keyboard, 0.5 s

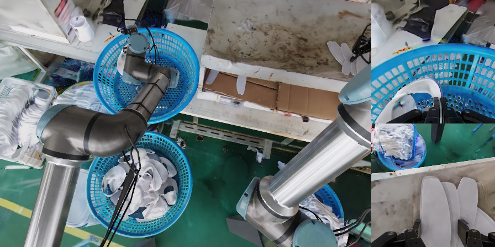R 645 759 528, -6 100 -5, -92 -4 39, 58. L -257 972 759, -23 81 54, 95 8 29, 5. Camera 779, -1 94 35, 100 1 0

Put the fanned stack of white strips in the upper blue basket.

R> a12 r46 s12 x11 L> r2 x5
